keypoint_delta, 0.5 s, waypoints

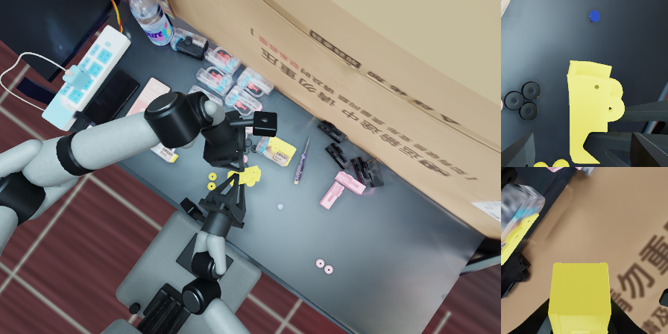R -40 721 26, 37 33 87, -40 -79 47, 22. L -31 664 70, 36 82 -44, -4 -46 -89, 47. Camera 834, -1 100 8, 100 1 0

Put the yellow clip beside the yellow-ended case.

R486503501500485505510499494 L504504497500497494500502502
